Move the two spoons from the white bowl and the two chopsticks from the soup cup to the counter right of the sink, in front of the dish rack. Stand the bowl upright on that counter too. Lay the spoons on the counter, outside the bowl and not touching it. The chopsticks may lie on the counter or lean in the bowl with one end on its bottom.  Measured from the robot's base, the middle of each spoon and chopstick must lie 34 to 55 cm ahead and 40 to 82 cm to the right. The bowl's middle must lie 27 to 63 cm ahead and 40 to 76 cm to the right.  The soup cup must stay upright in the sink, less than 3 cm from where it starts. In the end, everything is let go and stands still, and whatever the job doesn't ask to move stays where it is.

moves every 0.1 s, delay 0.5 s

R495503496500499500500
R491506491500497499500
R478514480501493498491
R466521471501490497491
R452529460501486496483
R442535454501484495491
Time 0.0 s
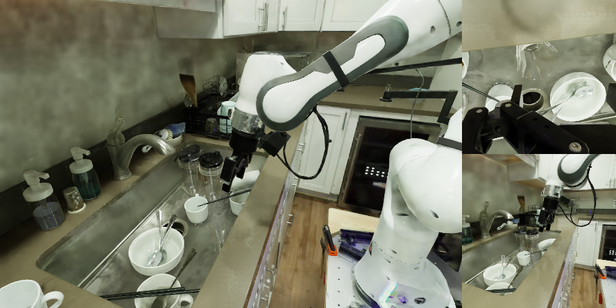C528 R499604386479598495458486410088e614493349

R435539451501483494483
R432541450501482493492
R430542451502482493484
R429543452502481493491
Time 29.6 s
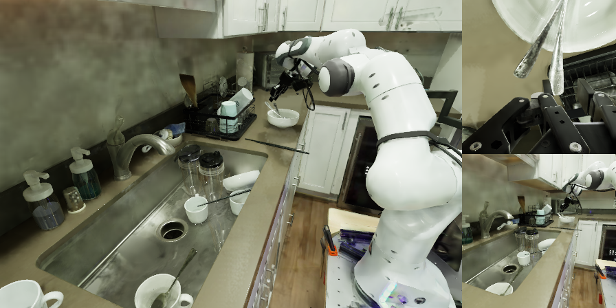C528 R553592565462585537431500428033e587533422

hold
hold
hold
hold
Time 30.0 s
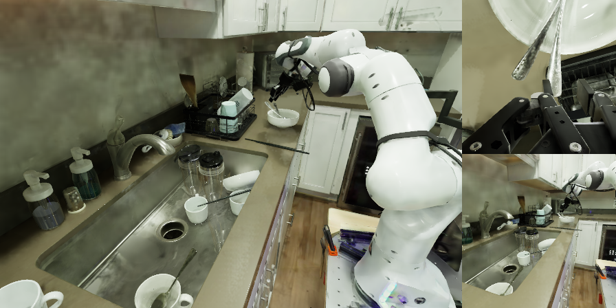C528 R553592565462585536431500428033e587533422

hold
hold
R498505502500501500500
R496509504500503500500
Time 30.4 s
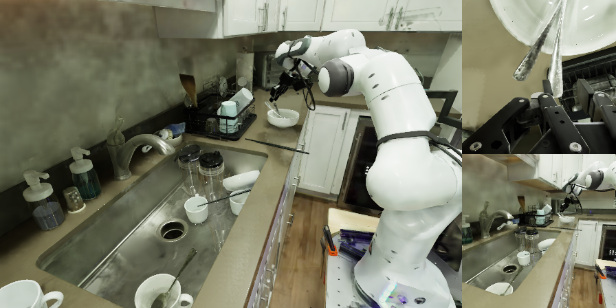C528 R553592565463586536431500428033e587534422

R493518509500504500500
R490524513500505500500
R490525516501504500500
R491523517502503499500
R494516516503502499500
R496510514504502500500
R498503512504502500500
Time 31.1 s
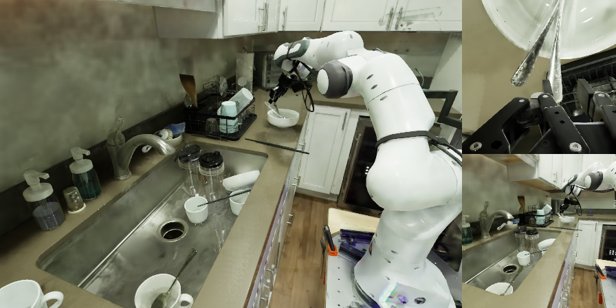C528 R552595565463586535429498429033e586535423

R500500509503501500500
R500497508503501500500
R501497506503501500500
R501498505502501501467
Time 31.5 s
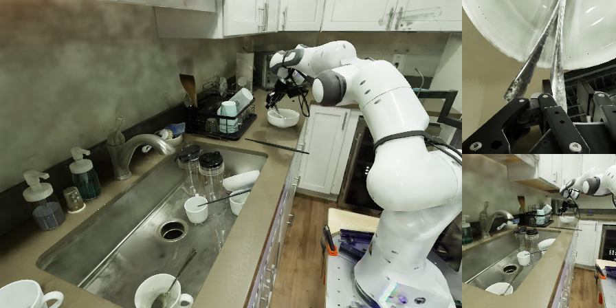C528 R549603567465587534428498431033e585541425

R501499505502501501467
R501500505502501501469
R501500504502501501479
R501496503501501501479
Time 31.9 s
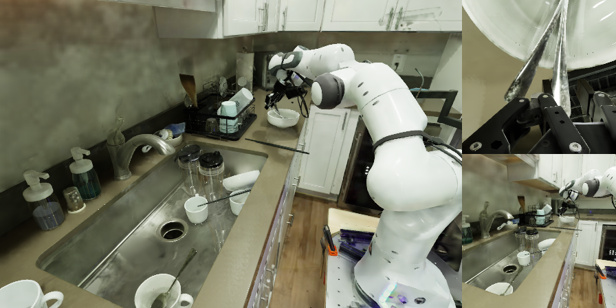C528 R549603568465587535428499431033e585543426

R500492501500500501479
R500482500
R501472499
R502465496
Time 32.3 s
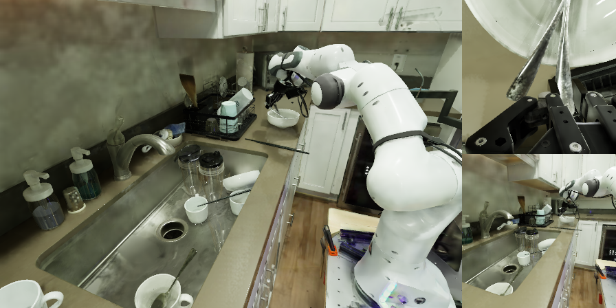C528 R549603569465586537427500431021e584543426

R504462492
R505467490
R505473489497499499490
R504483489497499499490
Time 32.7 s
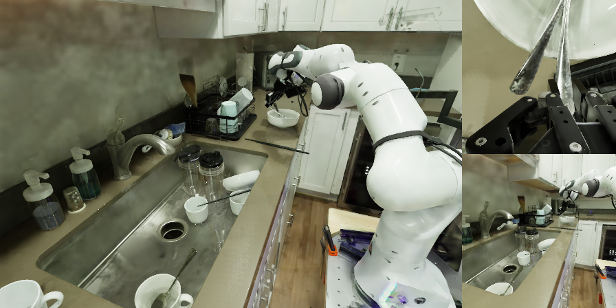C528 R549600571465585539427501432021e585543426

R503490489497499499490
R503495489496499500490
R503497489496499500490
R503497490496499500490
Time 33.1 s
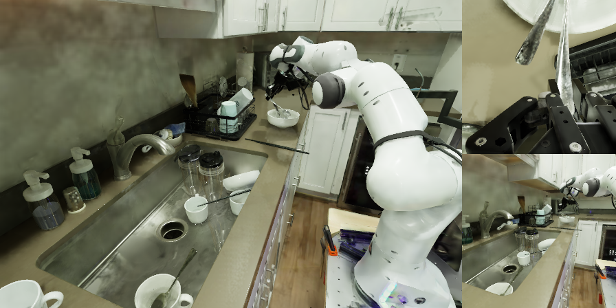C528 R549591571465585540426501432021e585543426

R503497490497499500490
R503496491
R502496493
R501498494
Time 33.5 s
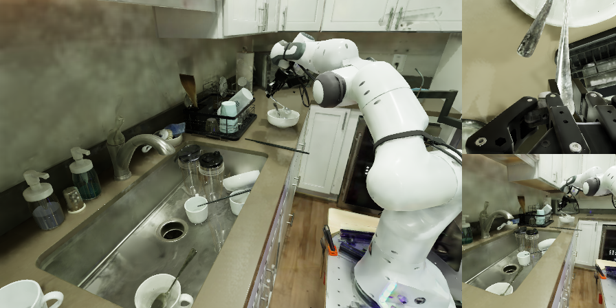C528 R549588571465585540426502433021e586542426

R500501496
R500502498
R499503499
R498501500
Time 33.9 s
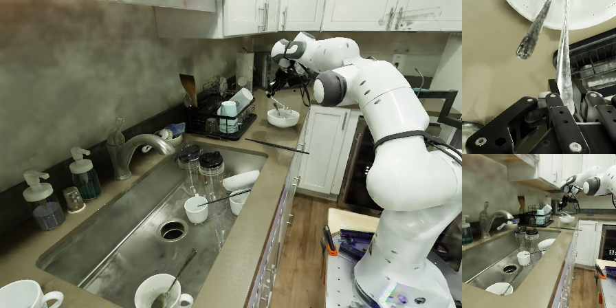C528 R550588570465585539426501432021e586541425

R498500501
R497499501
R497499501
R498499502
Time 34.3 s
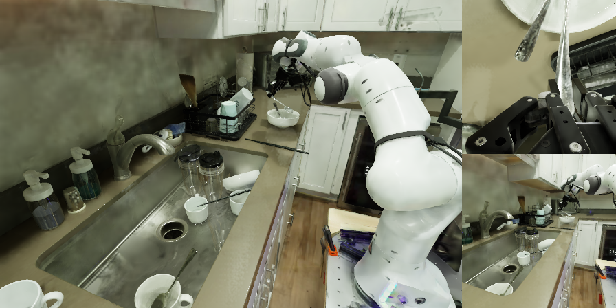C528 R551587569465586538426500432020e586539425

R499500502
R500500502
R501500502
R501500502
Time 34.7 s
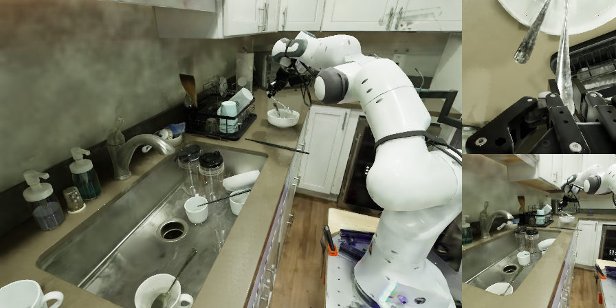C528 R550588568465586537427499432020e586539425

R501500502
hold
hold
hold
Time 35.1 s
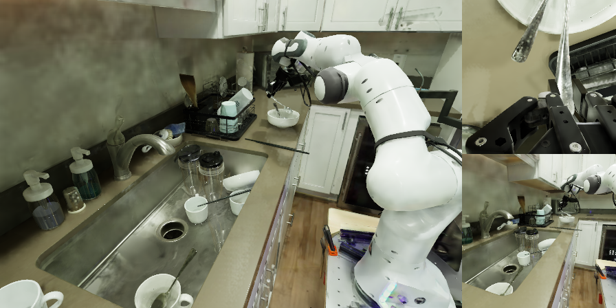C528 R550588568465586537427500432020e586539425

hold
R497501493499498498490
R495502487498497497490
R489504469497494494490
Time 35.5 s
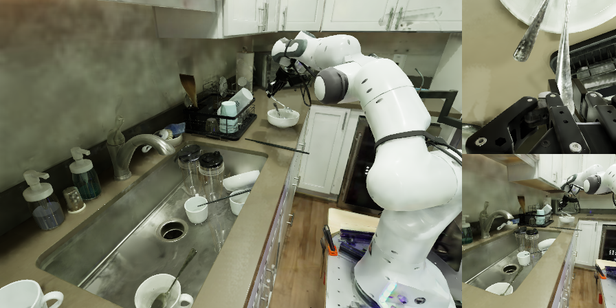C528 R550588569465586538427500432020e586539424

R483505453496491491490
R477506434494487488490
R475506419493485485490
R476507410492484483490
R479508406492484483490
R483512408492484483490
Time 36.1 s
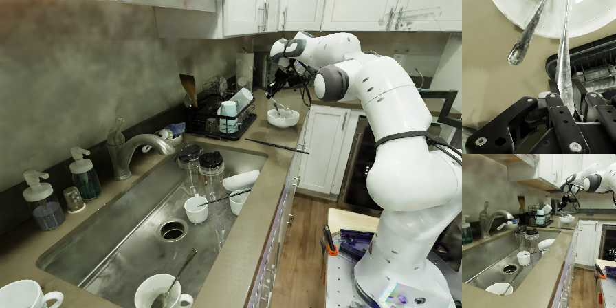C528 R548589565467587536430502429020e584536422

R486515410492484484490
R491526424493487487490
R496535438494490489490
R502543459496494493490
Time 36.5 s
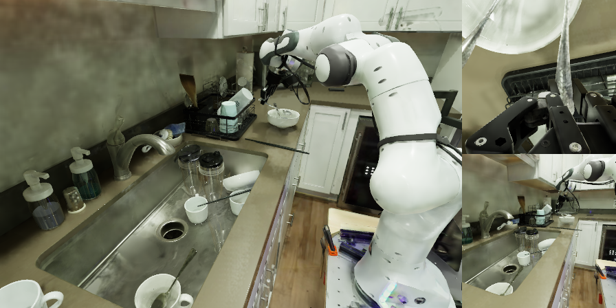C528 R538591545475594525443507418020e580522412

R506546476498497495490
R508545490500499497490
R508542498
R506535503
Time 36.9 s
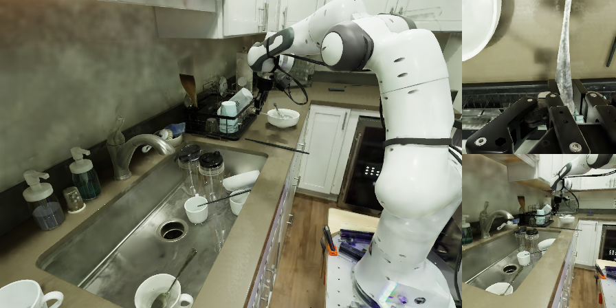C528 R530597521487598515459509409020e577512400

R504529505
R502521507
R500515507
R499509507
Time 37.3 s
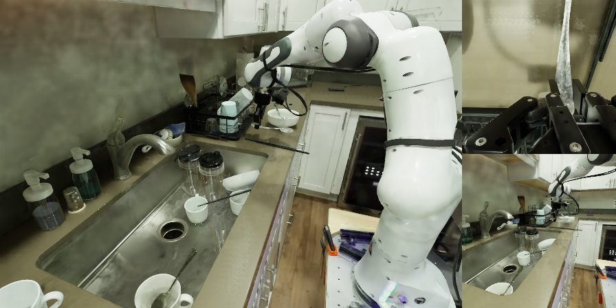C528 R529611512491599512464508407020e575510397

R499504507
R499502507
R500501507
R500501507
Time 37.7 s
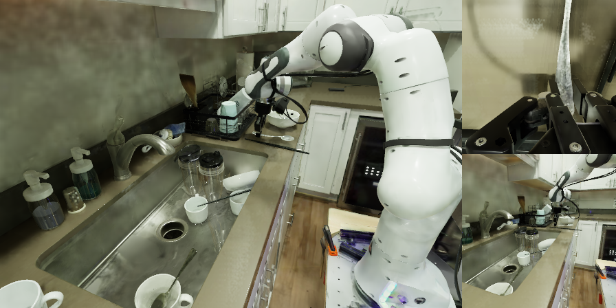C528 R531620511493599512464509407020e574512398

R500501507
R500501506
R500501506
R499501505
R499500504
R498500503
hold
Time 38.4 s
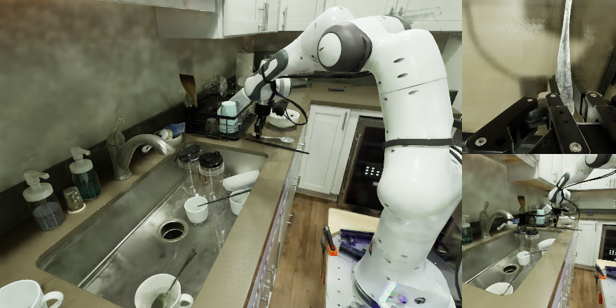C528 R531621511493599513465509407020e574513399

hold
hold
hold
R500500498
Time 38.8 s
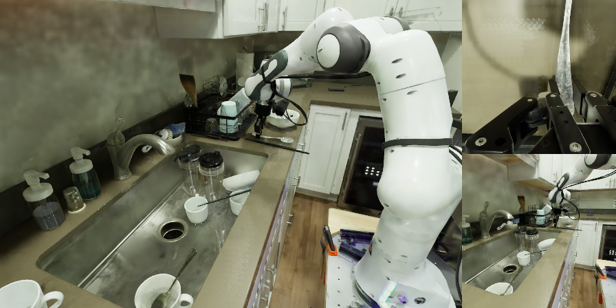C528 R531621512492599513463509407020e574513399

R501500498
R501500498
R501500498
R501500498
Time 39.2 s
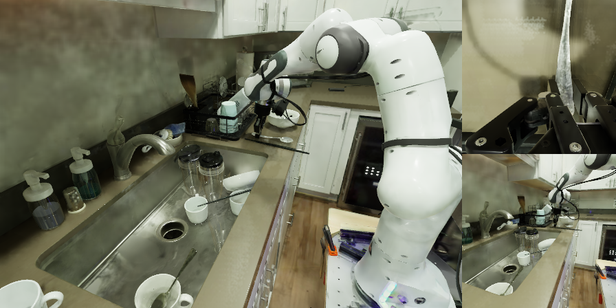C528 R530621513492599513463509407020e573514400

R501500498
R501499498499500500514
R501499498499500500514
R502492497499500500514
R502484496499500500508
R503464494
R504445492
R513431505502507503500
R522425519505513505500
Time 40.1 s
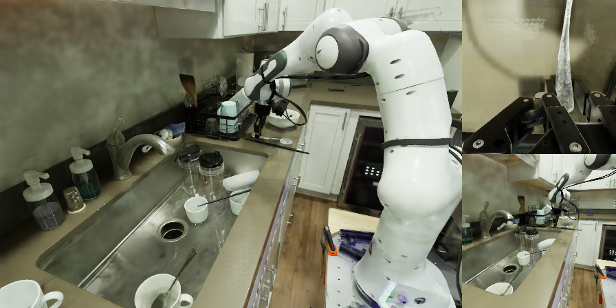C528 R531621513492599513463509408030e573513400

R532443543507524508500
R537465560509532511500
R540486574509537513500
R539498585511539514500
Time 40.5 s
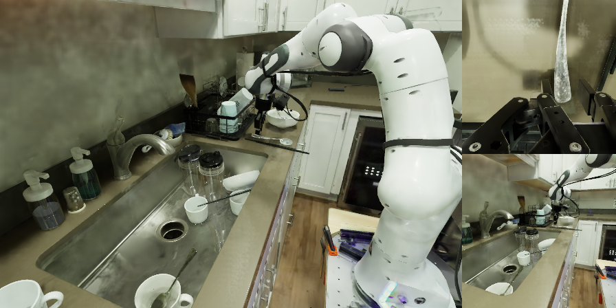C528 R531613513491599512463508408034e575512398

R537503592512540514500
R536503595513540514500
R532502590512537513500
R529500584512534512500
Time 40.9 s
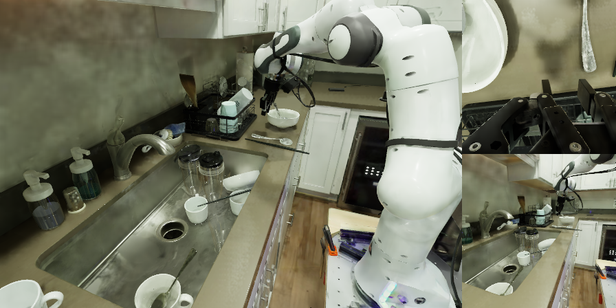C528 R540595524487597521443510419034e579509397

R522499568510527510500
R516498555508521508500
R510498538506513505500
R506497526505508503500
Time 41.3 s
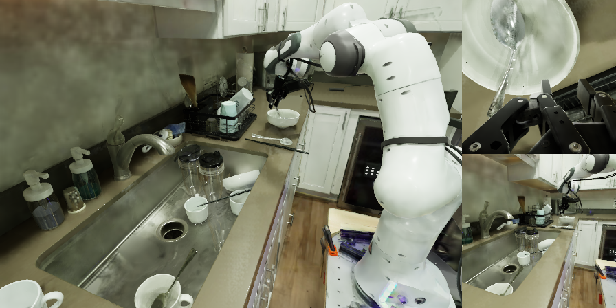C528 R552594547485592536415506448034e579517406

R505497518504505502500
R505497513503504502500
R506497511503504501500
R507498510502504501500
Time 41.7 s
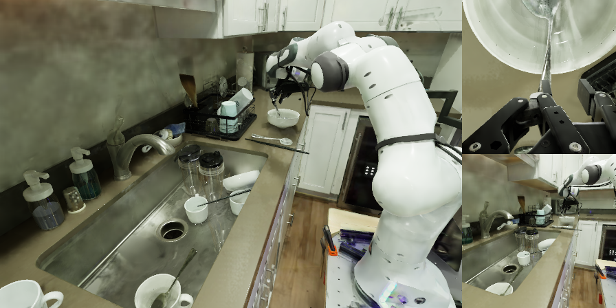C528 R559595563487588546404501471034e578526415

R506499509502503501500
R504500507
R501500504
hold
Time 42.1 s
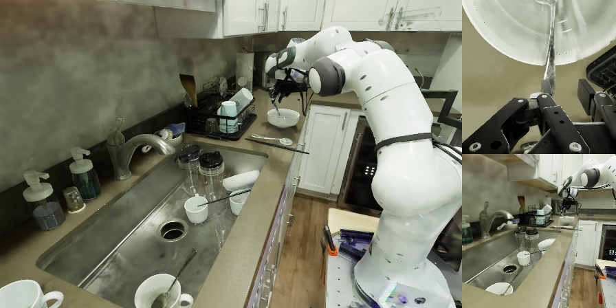C528 R558595566487587548403501474034e578530417

R497500499
R498499499
hold
hold
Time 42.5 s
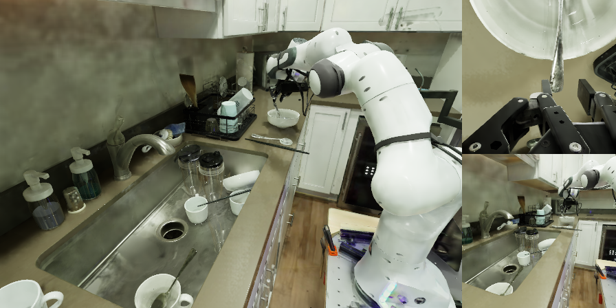C528 R560594568488586550403500477034e579531418

R502500498
R501500498
R501500498
R500500498
